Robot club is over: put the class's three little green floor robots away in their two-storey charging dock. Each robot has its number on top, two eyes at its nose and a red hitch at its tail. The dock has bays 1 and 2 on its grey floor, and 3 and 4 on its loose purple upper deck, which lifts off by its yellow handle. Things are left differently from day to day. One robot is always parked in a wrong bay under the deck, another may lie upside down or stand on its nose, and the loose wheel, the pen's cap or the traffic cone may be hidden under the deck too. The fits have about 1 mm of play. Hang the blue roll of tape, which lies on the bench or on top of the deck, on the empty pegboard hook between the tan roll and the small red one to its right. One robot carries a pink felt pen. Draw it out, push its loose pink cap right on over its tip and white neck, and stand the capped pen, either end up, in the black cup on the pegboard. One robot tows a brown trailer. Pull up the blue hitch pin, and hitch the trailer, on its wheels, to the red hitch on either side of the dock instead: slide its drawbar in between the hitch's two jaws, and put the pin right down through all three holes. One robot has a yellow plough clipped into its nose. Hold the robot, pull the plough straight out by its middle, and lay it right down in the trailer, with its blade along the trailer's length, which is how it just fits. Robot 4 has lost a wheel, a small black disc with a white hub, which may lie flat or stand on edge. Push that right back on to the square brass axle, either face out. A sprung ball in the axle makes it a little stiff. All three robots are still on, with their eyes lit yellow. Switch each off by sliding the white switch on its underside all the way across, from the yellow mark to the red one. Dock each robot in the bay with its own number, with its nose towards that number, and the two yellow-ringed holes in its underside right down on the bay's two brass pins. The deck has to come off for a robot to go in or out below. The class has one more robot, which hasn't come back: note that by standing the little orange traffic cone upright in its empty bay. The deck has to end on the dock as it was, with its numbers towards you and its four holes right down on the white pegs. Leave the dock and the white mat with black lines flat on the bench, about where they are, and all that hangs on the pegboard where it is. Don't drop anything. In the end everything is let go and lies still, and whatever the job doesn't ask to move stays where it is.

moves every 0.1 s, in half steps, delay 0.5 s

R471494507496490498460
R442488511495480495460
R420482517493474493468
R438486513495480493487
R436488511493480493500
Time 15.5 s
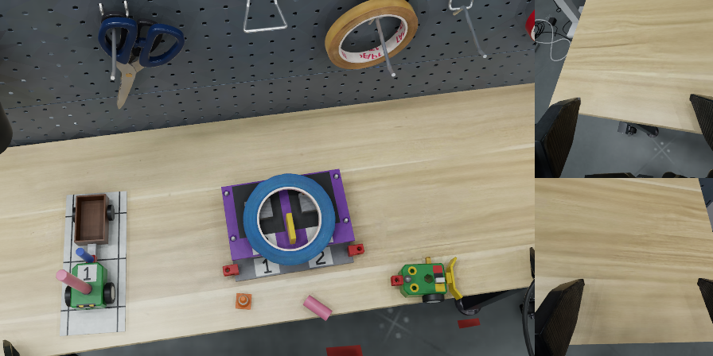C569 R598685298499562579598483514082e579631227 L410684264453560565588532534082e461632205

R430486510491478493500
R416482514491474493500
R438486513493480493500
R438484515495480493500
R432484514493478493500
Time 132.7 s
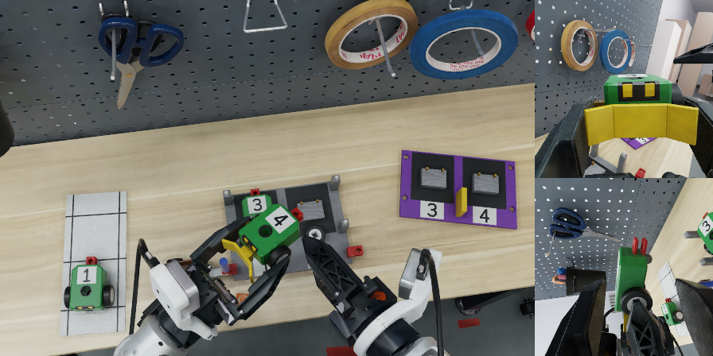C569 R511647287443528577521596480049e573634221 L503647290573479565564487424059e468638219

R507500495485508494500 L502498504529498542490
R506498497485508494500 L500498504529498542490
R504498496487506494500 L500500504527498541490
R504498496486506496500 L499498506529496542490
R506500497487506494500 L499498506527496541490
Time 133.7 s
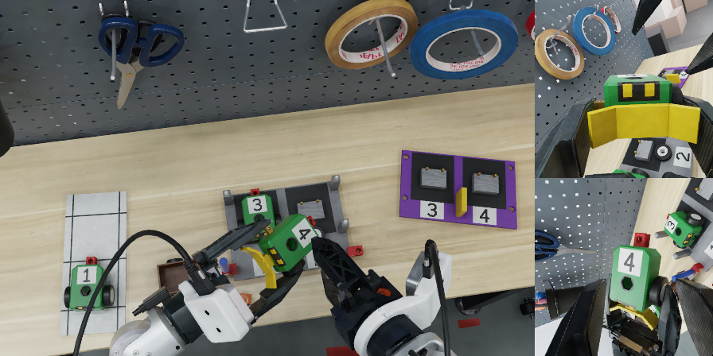C569 R514647285453549573523587457049e568636221 L508650289580503560551548429059e464636219

R495512507 L493496507514496518490
R493510507 L493496507514496516490
R491510507 L493496507514496518490
R491512511 L495496507518496522490
R491508509 L493494507514496518490
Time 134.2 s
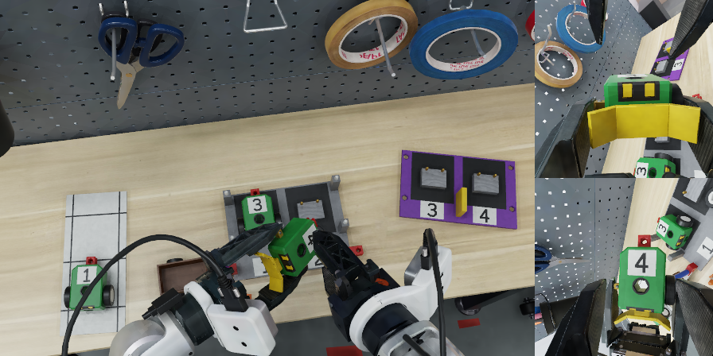C569 R514648287458556571523582448049e564637224 L509652288578516561533572439059e463636217

R493506505 L493492507511496509490
R496502500 L493492507506496503490
L491492507
L491492507
L491492507
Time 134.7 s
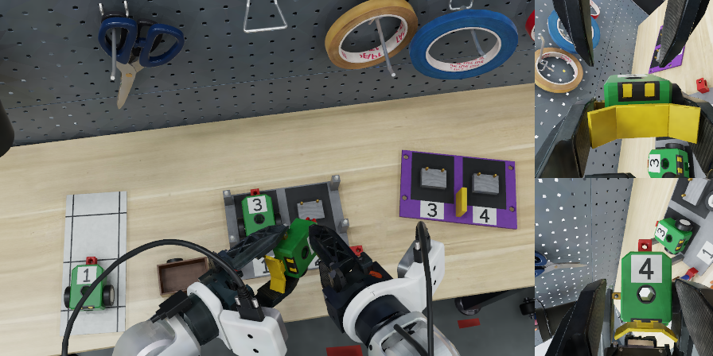C569 R513650289459557571523582448049e563637225 L510653288575522562522581446059e463636217

L493494505
L496496504
L498496502
hold
hold
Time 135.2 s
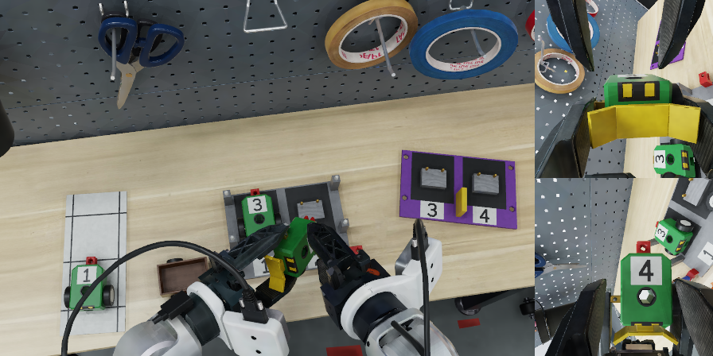C569 R513650289459557571523582448049e563638226 L509653289574522563521582447059e463636216

hold
hold
R496506504500500498506
R491510507502502496506
R488512513
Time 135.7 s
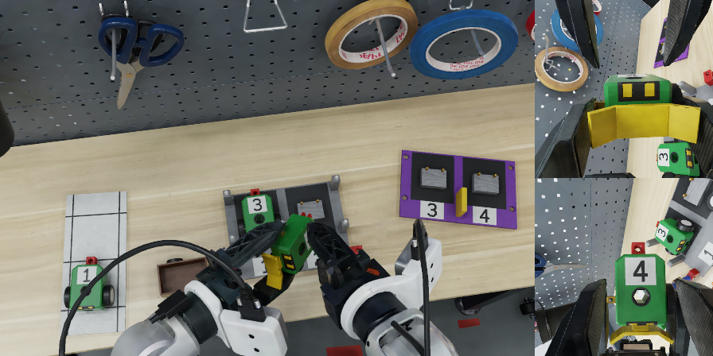C569 R513650289459557571523582448049e562638226 L509652289574521564521583448059e463636216

R492512515
R494510515
R494510513
R492508513
R494510513
R497506512
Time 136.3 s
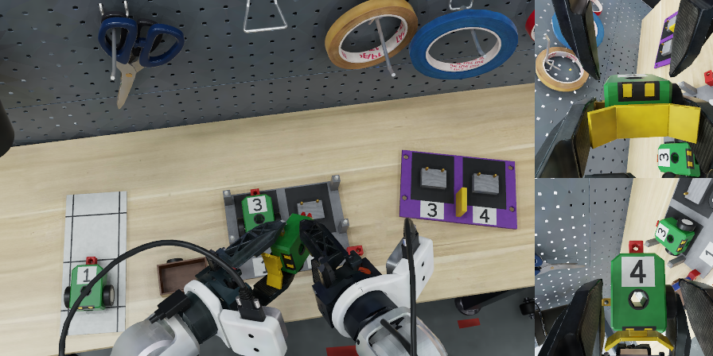C569 R511652290459557572524582448055e561638226 L509652289574521564522583448059e463636216

R499504508
R500500504
R500498504
R500498504
R500498504500500500474
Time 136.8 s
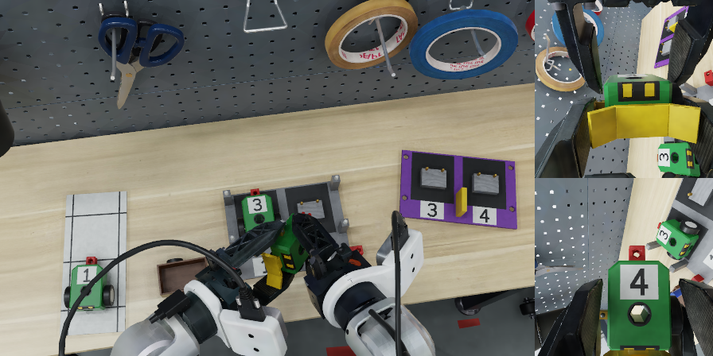C569 R509654292460557572524582449055e560638228 L509652289574521564522583448059e463636216

R500498502500500500474
R500496502500500500484
R500498500500500500490
R500498500500500500490
R500500500500500500490
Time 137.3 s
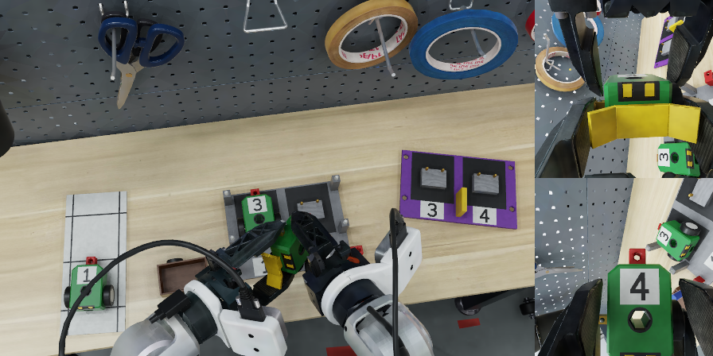C569 R509654293460557572524582448050e560638229 L509652289574521564522583448059e463636216

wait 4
L502500500500500500514
L502500500500500500514
L500502500500500500510
hold
hold
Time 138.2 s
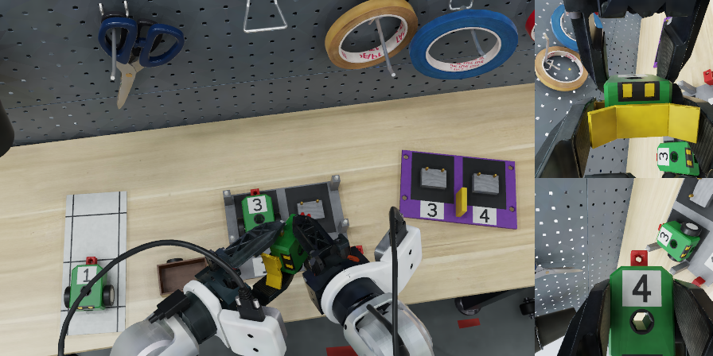C569 R509654293460557572525582449040e560638229 L509652289574521564521583448059e463636216

hold
R505500505 L482498484
R511502509 L465494468
R515504512 L451484458
R516504514 L448476460
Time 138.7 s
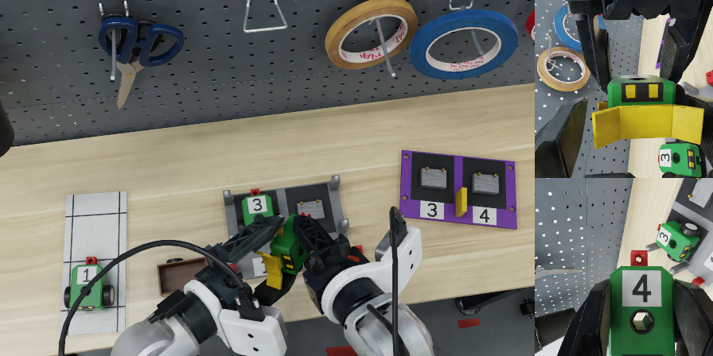C569 R509654293460557572524582448040e560638229 L509652289574520564522583449071e463635215

R507492507513492506490 L463472476497508494460
R502480500525484511490 L477470489491514489460
R495470491532480516490 L488472497484518486460
R493464489534478518490 L491478495480518486463
R491462489534478518490 L493480495480518486475
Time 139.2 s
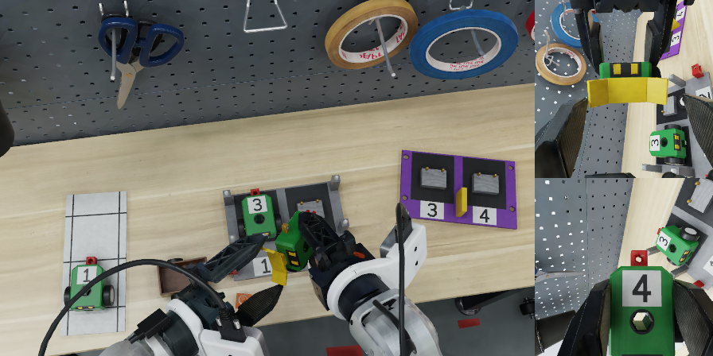C569 R511655295460557572524582448040e562638229 L502652282574522564521582447071e459633212

R493464489534478516490e524490481 L491480495480518486493
R495464489534478516490e520492482 L491480495480518486500
R497468490536478516490 L489478495480520486500
R495468489536478516490 L488478497480518486500
R497472488534478516490 L488478497479518488500
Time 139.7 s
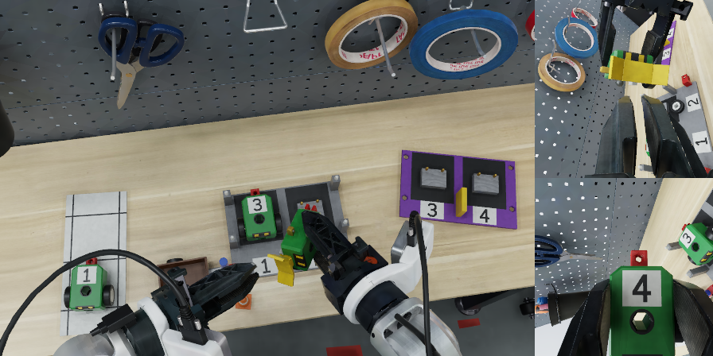C569 R511650294445536576521593470040e568636227 L500646281583522551519576437000e453629215

R499472488533478514490 L488478497479518488500
R499472488533478514490 L488478499481518488500
R499468492534480516490e501500508 L486478498480518486500
R499470490534480516490e497502510 L486478498479518488500
R501472492535480514490 L494478499481516488500
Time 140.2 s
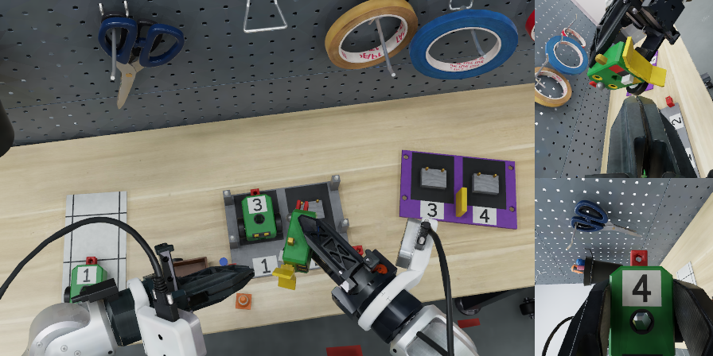C569 R509642291430508571511599500040e573634226 L499641279592519534515564424000e449625221

R501472490535478512490 L502480502481516488500
R503480494527484509490 L508488503487510492500
R505488495519490506490 L509494505493502495500
R504490496515494506490 L509500505
R504490498513494506490 L511498507
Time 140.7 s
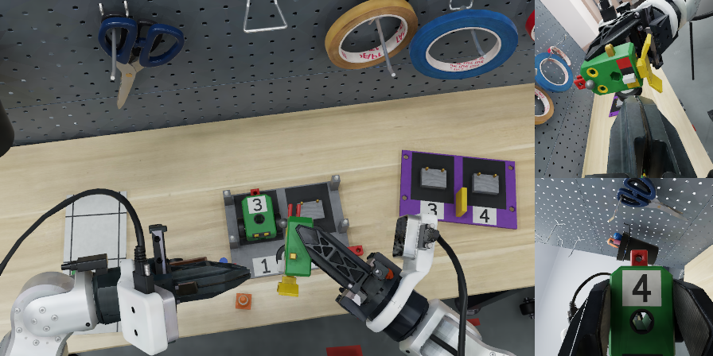C569 R507635289421484559497597523040e574634228 L498637278597515518508553415000e447624227

R504492500514492504490 L511502505
R504494500510494503490 L509500507
R504498500506498501490 L503498506
R504500502 L499498506
R504500504 L495498505
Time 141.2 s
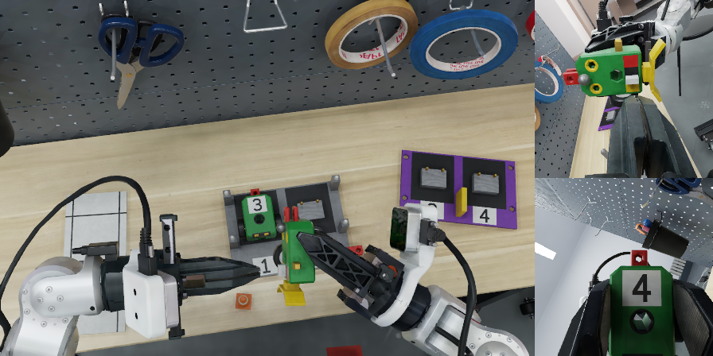C569 R506630287417467545486591539040e575633232 L501635278599511511505546411000e448624230

R505500505 L495498505
R505500505 L495498505
R505500505 L495498505
R505500505 L495498505
R504500504 L495498505
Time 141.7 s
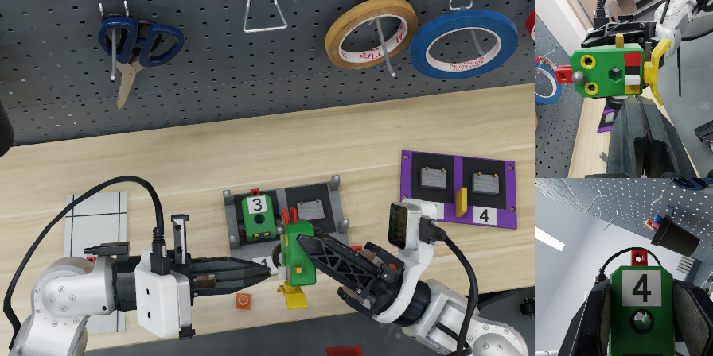C569 R506630286416464541483589543040e575633234 L503636278599511511505546411000e449624230

R504500504 L496498504
R502502502 L496498504
L498500502
hold
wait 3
L514500500500500504500
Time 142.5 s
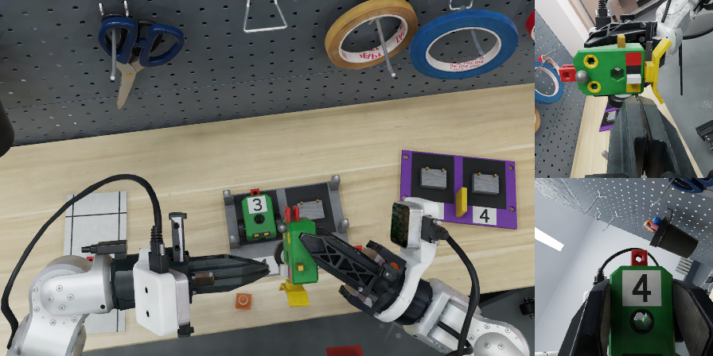C569 R507630287416464541484589543040e575633234 L503635278599511512505546412000e449624230

L526500501499496506500
L525496497499498506500
L517492492
L509490491
L507488489
L507486489
L507482489
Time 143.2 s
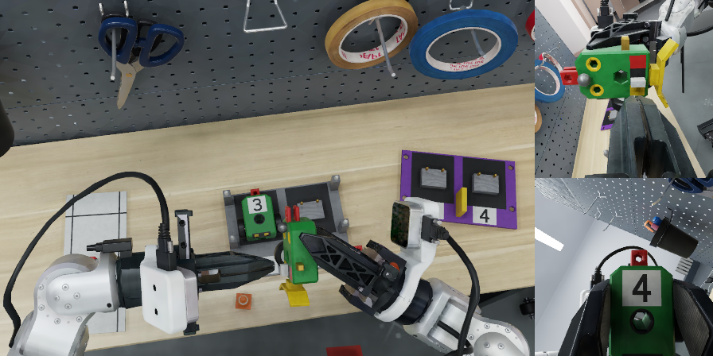C569 R507630287416464541484589543040e575633234 L505635279598514514506547412000e448624230

L507486493
L504488496
L498496498
L492500501
L492500501
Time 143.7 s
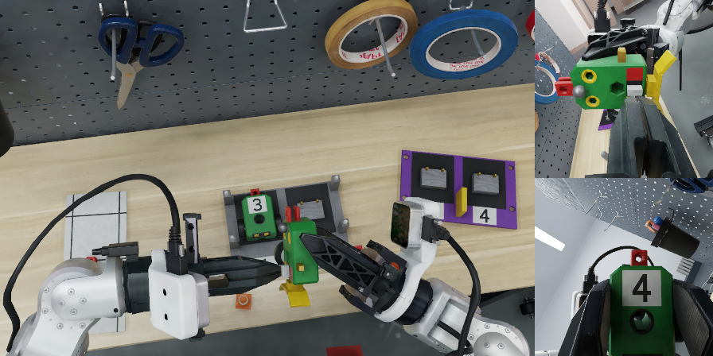C569 R507630287416464541483588543040e575633234 L506633277598516513505546411000e447622229

L490498501
L488494499
L484494498
L482496498
L484496498
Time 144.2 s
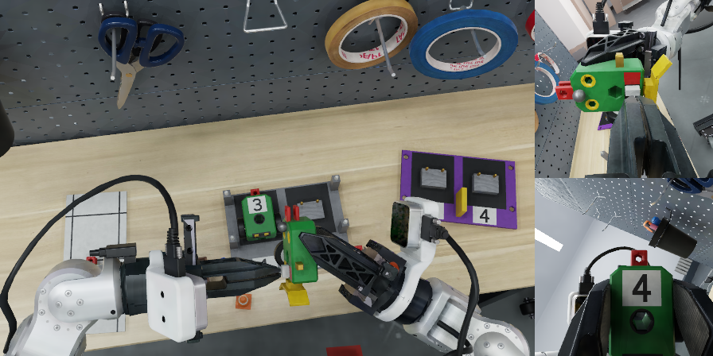C569 R507630287416465542484589543040e575633234 L505634277598516513504546411000e446622228

L490496499
L496498500
hold
hold
L503504494498500498514
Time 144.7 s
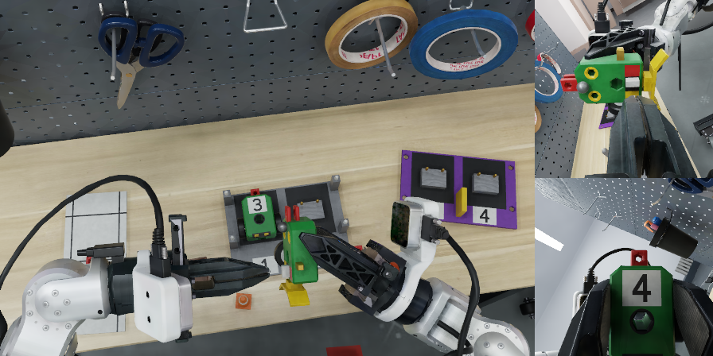C569 R507630287416464541484589543040e575633234 L502633277598515513504546411000e446622228

L505510491498500498510
L507514491500500498508
L507510493
L507512493
L507514491
L509516489
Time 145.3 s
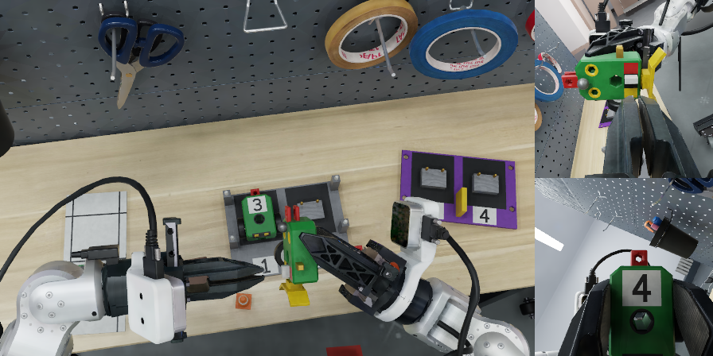C569 R507630287416464541484589543040e575633234 L502634276598514513505545411012e446622227

L509514489
L507512493
L507508495
L506506497
L504504496
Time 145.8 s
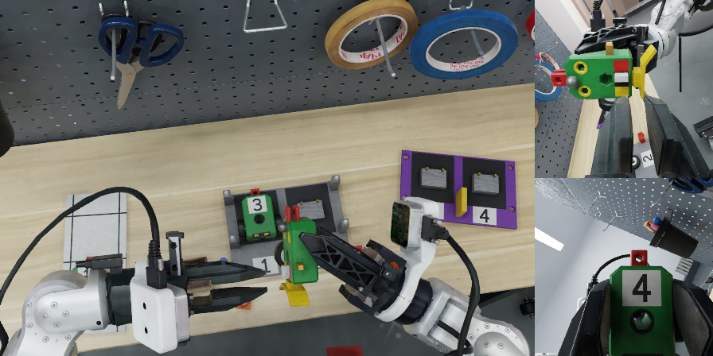C569 R507630287416464541484589543040e575633234 L503635275598513514506546412011e447623226

L504504496
L504504496
L504504498
hold
hold
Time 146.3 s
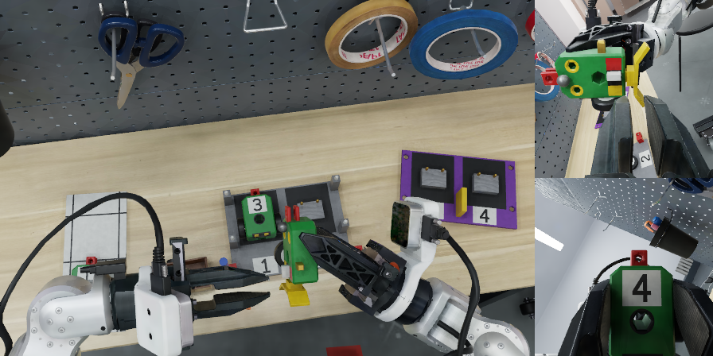C569 R507630287416464541484589543040e575633234 L503636274598514514506546412011e447623226

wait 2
L506500501
L512500501
L514500502
L516500502
L516502502
L514502502
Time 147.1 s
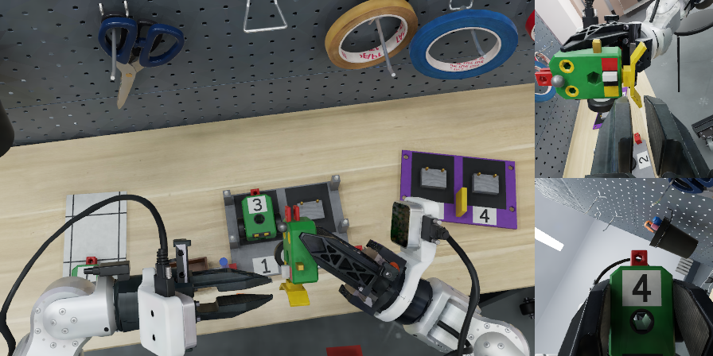C569 R507630287416464541484589543040e575633234 L504637274598514513505546411011e447624226

L508502499
L504500498
L502498498500500500489
L502500500500500500489
hold
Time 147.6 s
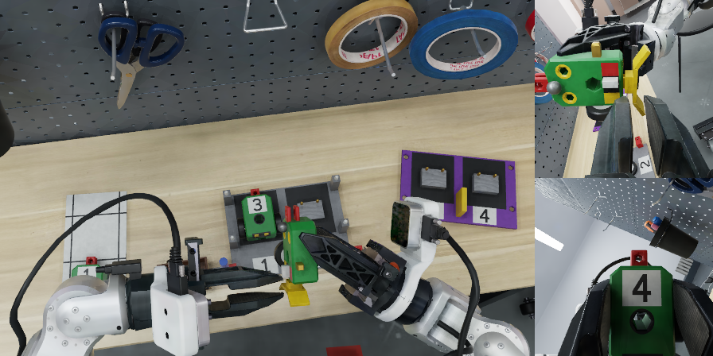C569 R507630287416464541484589543040e575633234 L507637275598514513506546411011e448625226

hold
hold
hold
hold
hold
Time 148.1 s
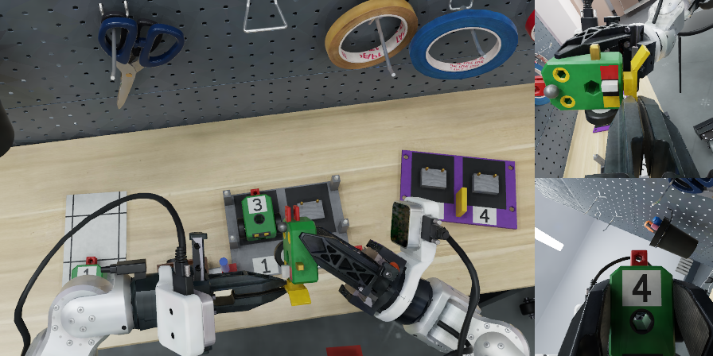C569 R507630287416464541484589543040e575633234 L507637275598514513506546411002e448625226

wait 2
L499502494
L499504490
L500506484
L500506482
L500506480
R502498502 L501508478
L500508480
L500506482
L499502488
L499500494
hold
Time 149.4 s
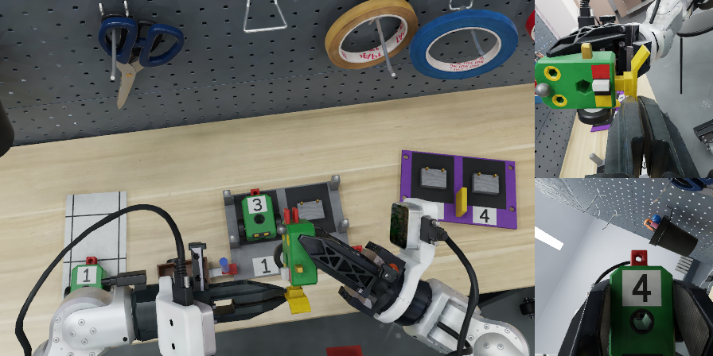C569 R507630286416465541484589543040e575633234 L507638272598513515507545411002e448625224

hold
hold
hold
L473500489
L450500478
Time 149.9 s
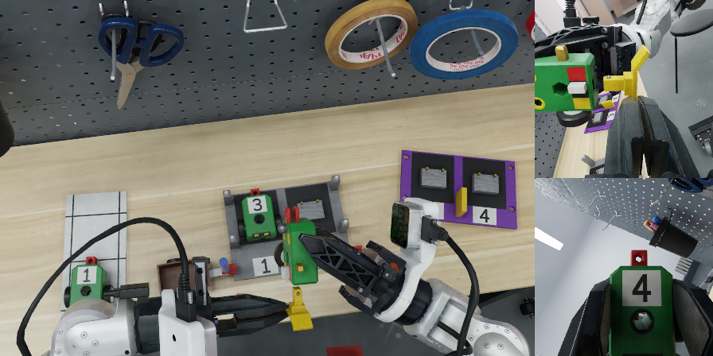C569 R507630287416464541484589544040e575633234 L508640269598514513505546411002e448625222

L447512490494494513499
L459520509491488525499
L467532520488484537499
L471538521487482541499
L471540523489482543499
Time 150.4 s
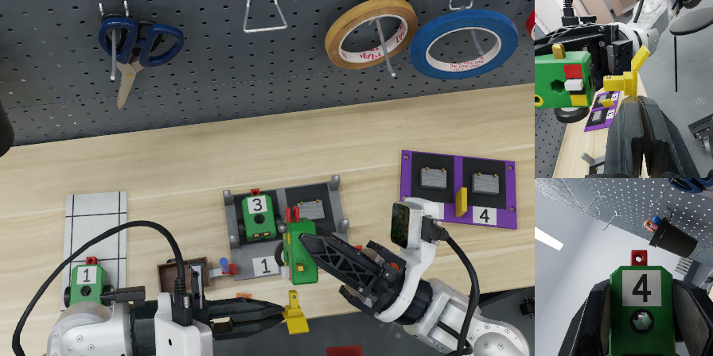C569 R507630287416464541484589544040e575633234 L504641267598515513505545411002e447623221

L469540525489482543499
L469540525487482543499
L467540524487480543499
L467540522487480543499
L465542520487480543499
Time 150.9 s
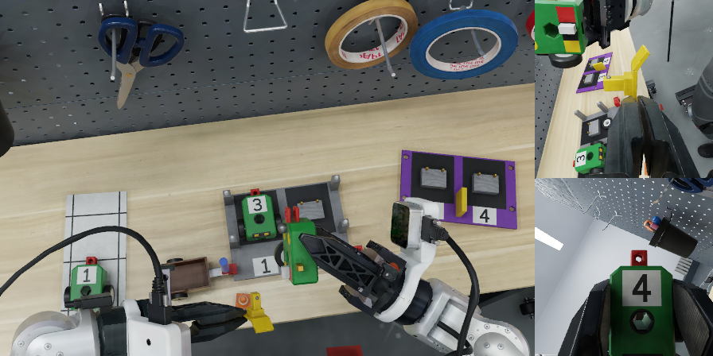C569 R507630287416464541484589544040e575633234 L497646269591536520504540408002e443618219

L465544520487480543499
L463544520487480545499
L462544518485480545499
L460544517485480545499
L462546516485480545499
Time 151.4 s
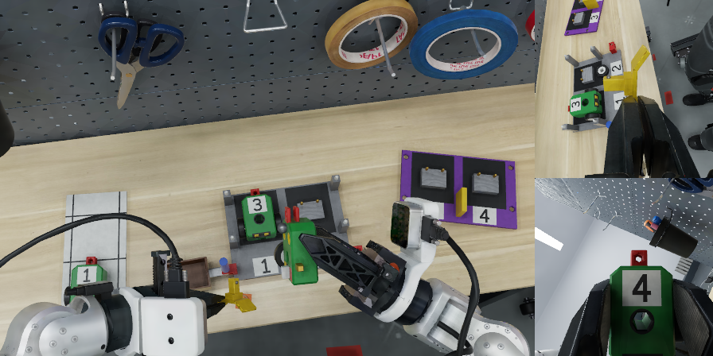C569 R507630287416464541484589543040e575633234 L490656275570567526505532405002e440613221

L462546514485480545499
L460546513485480545499
L456546513485480547499
L456546513485480547499
L456542513487482543499
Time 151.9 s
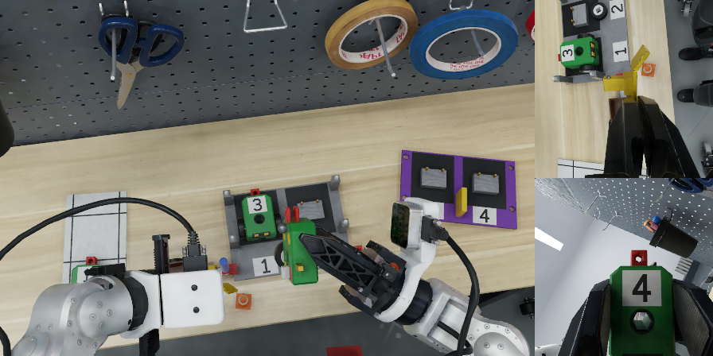C569 R507630287416464541484589543040e575633234 L483664280542587527508525404002e441614228

L465530508490486533499
L473526505493490521499
L481522504496494514499
L487520507499496510499
L489516511501496510499
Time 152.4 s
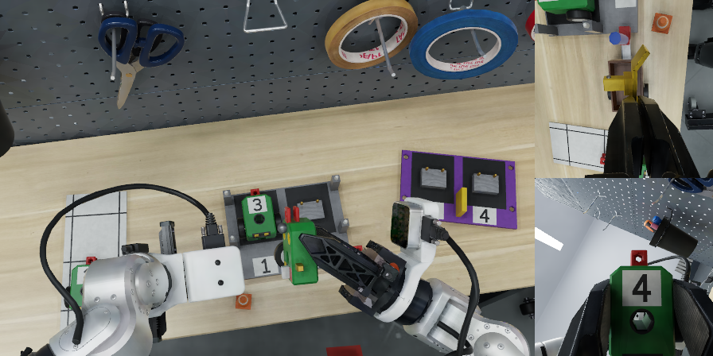C569 R507630287416464541484589543040e575633234 L477673283511597520513519403002e446617238

L492514513503498508499
L491514511503498508499
L491512511501498508499
L493508511501498508499
L495504511501500506499
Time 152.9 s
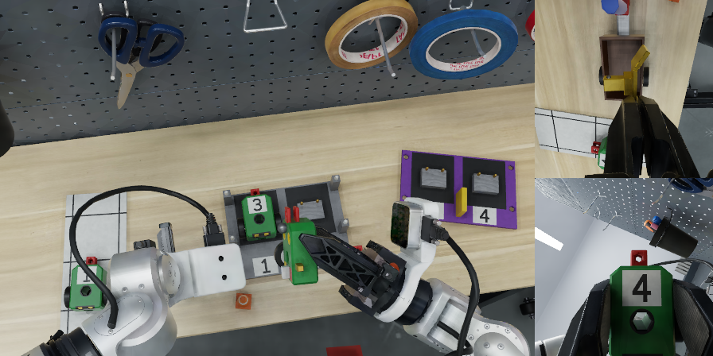C569 R507630287416464541484589543040e575633234 L474679283500599516516515403002e449619242

L495500507
L497496508
L499496510
L499496508
L499496508
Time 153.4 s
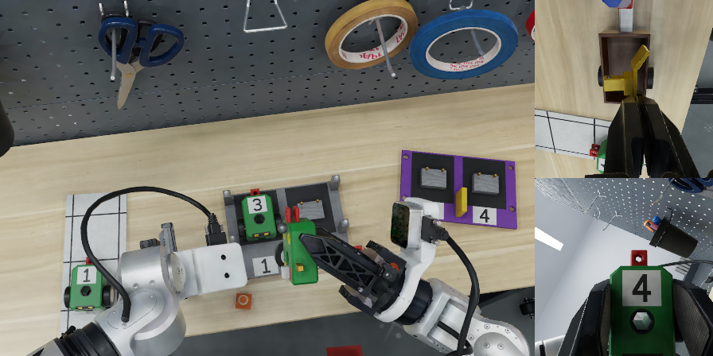C569 R507630287416464541484589543040e575633234 L473682284496599515517515403002e451621243

L499496506
L500496504
hold
hold
hold
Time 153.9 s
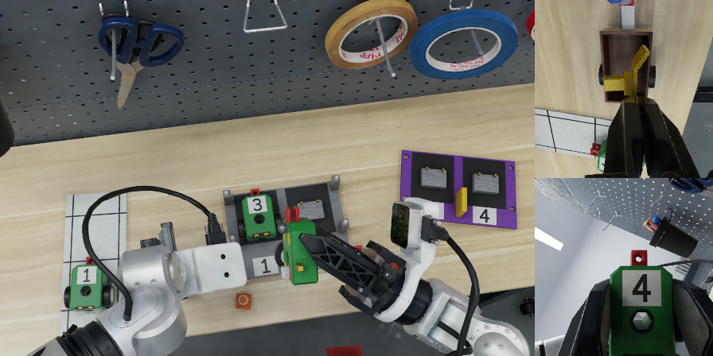C569 R507630287416464541484589543040e575633234 L472682284495599515517516403002e451621243

L502506502
L504510502
L502514500
L498514500
L499514494
L499514488
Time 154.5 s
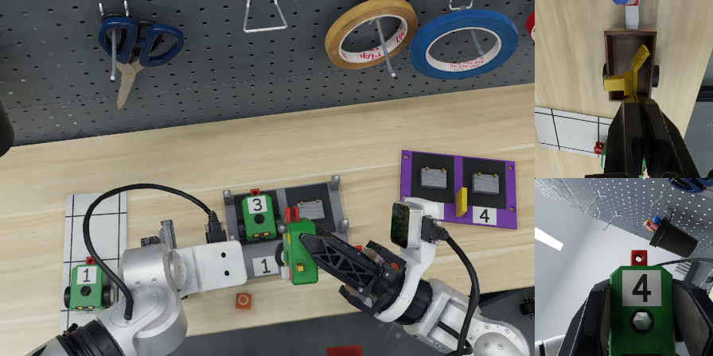C569 R507630287416464541484589543040e575633234 L472681285495599516516516403002e452621244

L501516492496500500499
L500516498494500499499
L498520502484500496499
L498520500474498495499
L500518498470498495499
